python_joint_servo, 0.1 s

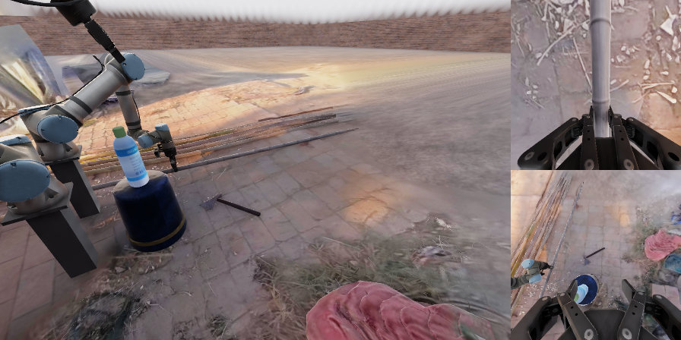R joints -72 -54 -111 -79 84 15, 368 -250 790, 48 2 -88, 4 -100 -1, 88. L joints -64 -152 -117 3 86 -143, 511 292 79, 6 -1 -100, 18 98 0, 28. Camera 353 -1073 848, 43 74 -52, 86 -50 0
right.servo_j([-1.257, -0.935, -1.934, -1.383, 1.462, 0.254])
right.gripper.move(0.088)
left.servo_j([-1.110, -2.659, -2.038, 0.045, 1.504, -2.493])
left.gripper.move(0.028)

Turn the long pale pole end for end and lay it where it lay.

left.servo_j([-1.116, -2.657, -2.026, 0.034, 1.504, -2.499])
left.gripper.move(0.000)
